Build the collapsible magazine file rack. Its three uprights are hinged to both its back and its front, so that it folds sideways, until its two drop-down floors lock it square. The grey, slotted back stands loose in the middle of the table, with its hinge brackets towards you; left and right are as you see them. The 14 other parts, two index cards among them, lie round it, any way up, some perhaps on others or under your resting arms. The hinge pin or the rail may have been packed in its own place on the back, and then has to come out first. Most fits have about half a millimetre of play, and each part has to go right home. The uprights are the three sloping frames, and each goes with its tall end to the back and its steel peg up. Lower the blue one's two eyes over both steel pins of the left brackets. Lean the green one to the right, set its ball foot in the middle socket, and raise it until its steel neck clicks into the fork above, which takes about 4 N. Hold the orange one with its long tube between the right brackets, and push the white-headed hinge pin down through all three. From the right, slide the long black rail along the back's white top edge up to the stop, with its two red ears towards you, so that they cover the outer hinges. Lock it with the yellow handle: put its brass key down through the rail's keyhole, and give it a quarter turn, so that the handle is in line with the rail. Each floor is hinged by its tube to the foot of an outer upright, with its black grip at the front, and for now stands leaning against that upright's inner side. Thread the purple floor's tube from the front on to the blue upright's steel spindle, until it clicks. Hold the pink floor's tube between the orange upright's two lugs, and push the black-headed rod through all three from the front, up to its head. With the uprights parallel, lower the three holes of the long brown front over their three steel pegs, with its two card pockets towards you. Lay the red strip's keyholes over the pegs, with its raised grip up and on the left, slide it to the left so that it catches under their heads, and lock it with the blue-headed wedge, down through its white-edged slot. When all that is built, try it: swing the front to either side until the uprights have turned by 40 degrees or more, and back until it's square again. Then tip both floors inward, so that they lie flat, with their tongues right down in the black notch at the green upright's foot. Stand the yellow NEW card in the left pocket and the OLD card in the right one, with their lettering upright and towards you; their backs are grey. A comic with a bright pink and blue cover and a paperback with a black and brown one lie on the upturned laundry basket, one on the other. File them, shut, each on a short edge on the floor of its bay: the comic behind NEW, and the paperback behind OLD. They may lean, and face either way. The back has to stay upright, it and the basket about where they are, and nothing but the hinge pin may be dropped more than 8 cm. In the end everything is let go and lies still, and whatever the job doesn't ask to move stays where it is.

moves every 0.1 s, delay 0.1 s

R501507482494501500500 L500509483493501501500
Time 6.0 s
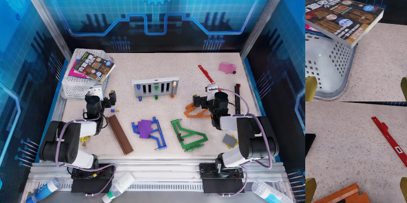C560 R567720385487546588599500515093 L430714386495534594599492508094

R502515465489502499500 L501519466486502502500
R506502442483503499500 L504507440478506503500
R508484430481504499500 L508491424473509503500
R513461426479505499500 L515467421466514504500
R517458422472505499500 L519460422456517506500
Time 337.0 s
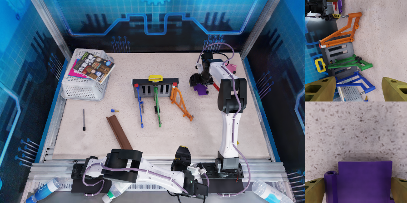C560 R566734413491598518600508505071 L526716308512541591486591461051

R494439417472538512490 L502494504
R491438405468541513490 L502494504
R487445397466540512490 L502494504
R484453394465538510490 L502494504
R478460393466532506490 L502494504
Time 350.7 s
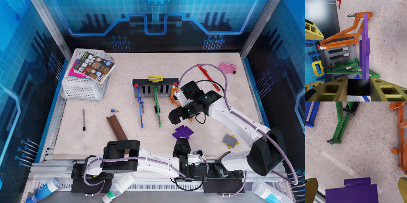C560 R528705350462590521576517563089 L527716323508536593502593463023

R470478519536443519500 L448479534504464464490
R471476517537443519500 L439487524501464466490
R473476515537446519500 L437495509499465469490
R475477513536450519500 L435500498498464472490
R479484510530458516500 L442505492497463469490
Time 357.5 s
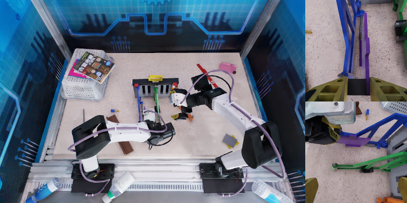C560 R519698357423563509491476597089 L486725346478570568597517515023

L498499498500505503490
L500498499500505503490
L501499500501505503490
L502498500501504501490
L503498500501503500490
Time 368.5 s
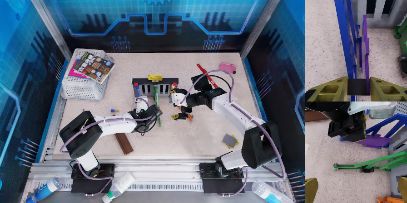C560 R519698357422563509491476597089 L481725364491569572599502511023

L500501497500497487500
L499501497499497487500
L499501497499497488500
L498501497499497488500
L499501497499498491500
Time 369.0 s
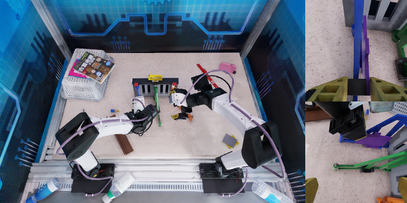C560 R519698357422563509491476597089 L480725364495568573599493513023

L499501497499499493500
L500501497498499494500
L500501497498499495500
L500501497498499495500
L500500497498499495500
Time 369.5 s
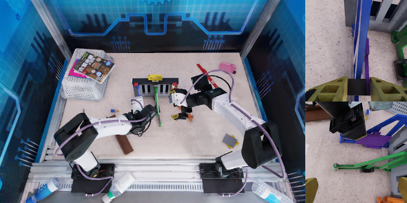C560 R519698357422563509491476597089 L480725364496568573598490514023

L500501497498499495500
L500501497498500495500
L500501497498500496500
L501500496498500495500
L503500495497501494500
L504500494497501494500
L505500493497502493500
L506500493497502493500
L507500492497503492500
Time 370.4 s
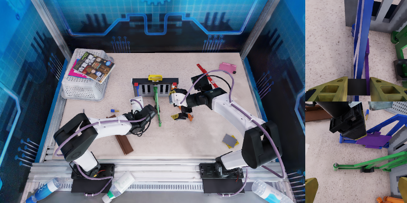C560 R519698357422563509491476597089 L480725364497568573598489514023

L507500492497503493500
L507500492497503493500
L508500492496503494500
L508500492496503494500
L508500492496503494500
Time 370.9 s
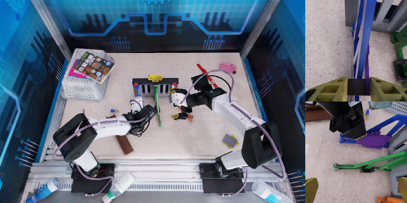C560 R519698357422563509491476597089 L480725364498568574598488514023

L508500492496503494500
L507500492496503494500
L508500492496503494500
L507500492497503494500
L507500492497503495500
L507501492497503495500
L508500493497503495500
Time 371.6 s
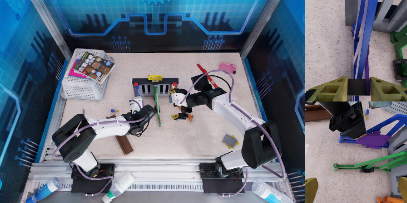C560 R519698357422563509491476597089 L480725364499568573598487514023

L508501493497503495500
L508500493497503495500
L508500493497503495500
L508501493497503495500
L508500493497503495500
L508501493497503495500
L508501493497503495500
L508500493497503495500
L508501493497503495500
L508501493497503495500
L508500493497503495500
L508500493497503495500
L508500493497503495500
R511495509497510502460 L508501493497503495538
R522490517495519504460 L508500493497503495538
R544490532489533504477 L506501494497502497521
R560490540485542504500 L504504494497502498500
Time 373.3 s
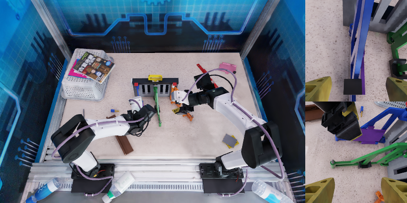C560 R525697362423562517506480598049 L480724364501568573598484513061

R571500545480544499500 L504504494497502499500
R574508548476543494500 L504504494497502499500
R574513552473540491500 L504504494497502499500
R575521552470539489500 L504504494497502499500
R578526554475541490500 L500500487497501500500
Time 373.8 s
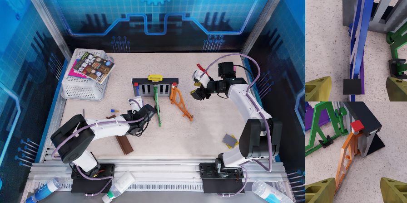C560 R556698387443572539560503580049 L481724364501568573598483514061

R580525556481543491500 L497495480496500500500
R581529552490546494500 L494490476496500501500
R583532551496549496500 L493489473496500502500
R584533549504550497500 L491494472495502505500
R587531552511551497500 L489499471493503507500
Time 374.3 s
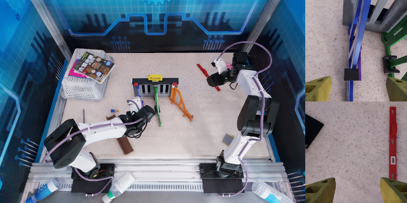C560 R585708407473579555593507536049 L481717358505569572597479513061

R588529550516551497500 L476503470490506508500
R590527550518551497500 L465505469487508509500
R585527548519547497500 L445511468484510509500
R581527545519543496500 L432515470481512510500
R563526539515533496500 L424520473481511510500
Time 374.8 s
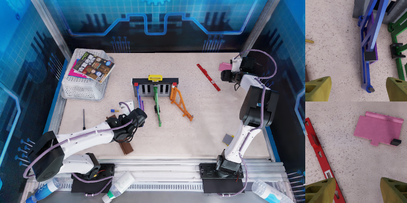C560 R610723420504572569599505489049 L466715351506574567598482511061

R550522536513525496500 L427521474482512510500
R534510533511515496500 L437521477484512508478
R523503530509509496500 L445521479485512507478
R517497521507507496500 L453519483487512506488
R514495513505506496500 L458518486489512505500
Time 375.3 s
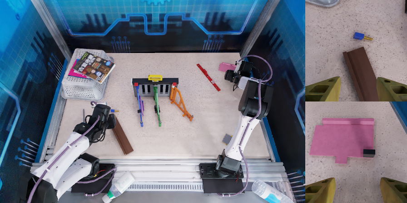C560 R619733430515568572597506474049 L435718348498581559598490517039

R512495507504506496500 L460517489491512504500
R511496506504506496500 L460515492493512504500
R511496505503506496500 L458516494494510503500
R511496505503505496500 L456518496495508502500
R510497505503505497500 L462523498495505501500
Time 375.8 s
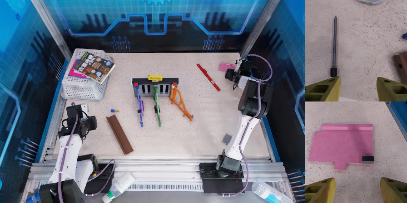C560 R620732430516567572596506474049 L410721346489584553597499523039

R510497505503505497500 L468527500495504499500
R510497505503505497500 L486526506497506498500
R510497505503505497500 L496523511500506498500
R510497505503505497500 L505515511502506498500
R509497505503505497500 L507509508502505498500
